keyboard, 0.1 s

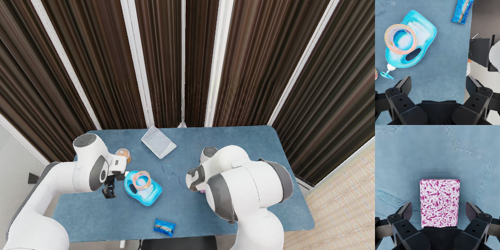R 93 1077 479, -1 100 0, 100 1 -7, 85. L -328 816 348, 1 100 -4, 6 -4 -100, 85. Camera 1115, -1 76 65, 100 1 0

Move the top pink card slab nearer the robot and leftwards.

R> f2
